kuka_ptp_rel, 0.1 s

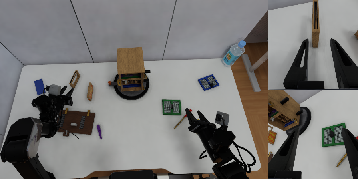R joints 17 65 -24 -24 -4 38, 285 -258 178, 93 19 -32, -2 -82 -57, 66. L joints 5 118 -39 -61 -22 7, 478 306 54, 90 -29 -34, -31 -95 0, 35. Camera 72 -12 879, 42 -1 -91, -5 -100 -1

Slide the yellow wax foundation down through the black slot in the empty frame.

R: GRIP(67.3)
L: PTP_REL {A1 0.07, A2 0.04, A3 0.00, A4 -0.06, A5 0.01, A6 -0.03}
L: GRIP(35.5)
